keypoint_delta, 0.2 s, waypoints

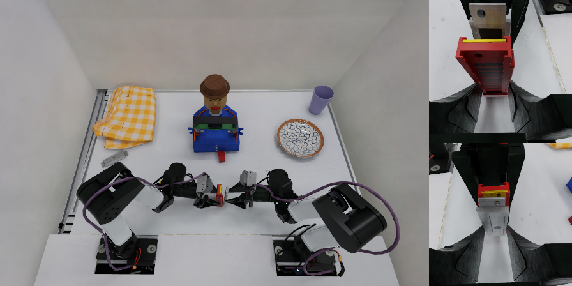R 35 858 310, -98 16 11, 12 2 99, 34. L -2 889 315, 96 26 -6, -6 0 -100, 40. Camera 935, -2 85 53, 100 2 0

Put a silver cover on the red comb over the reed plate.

R492495508503496529495493462 L500500500500500510499500490
